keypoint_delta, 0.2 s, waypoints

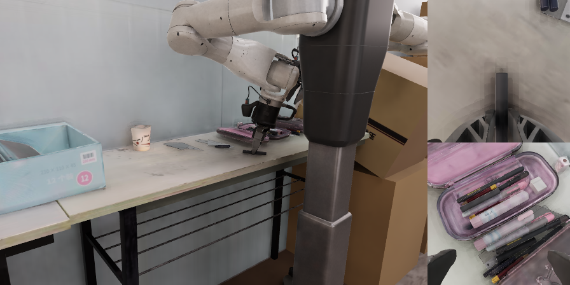R 320 173 1302, -46 89 -7, -14 0 99, 82. L 139 301 1020, -25 97 6, 28 1 96, 10. Camera 315, 0 26 97, 100 -1 0

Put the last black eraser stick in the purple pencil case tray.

R500500500 L500487501498501492502501509
